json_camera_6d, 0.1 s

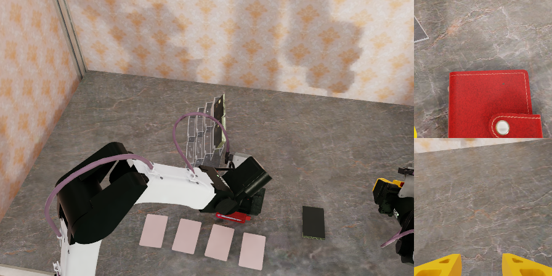R 435 110 922, 3 -47 88, 99 15 5, 27. L 67 133 960, 15 4 99, 97 20 -16, 92. Camera 868, 0 -65 -76
{"right": {"position": [0.435, 0.110, 0.922], "rotation": [0.152, -0.871, -0.467, 0.988, 0.146, 0.049], "gripper": 0.027}, "left": {"position": [0.067, 0.133, 0.960], "rotation": [0.204, -0.979, 0.007, 0.967, 0.201, -0.156], "gripper": 0.092}}

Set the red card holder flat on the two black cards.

{"right": {"position": [0.435, 0.110, 0.922], "rotation": [0.153, -0.870, -0.468, 0.988, 0.147, 0.050], "gripper": 0.028}, "left": {"position": [0.075, 0.145, 0.978], "rotation": [0.191, -0.982, -0.002, 0.968, 0.188, -0.166], "gripper": 0.093}}
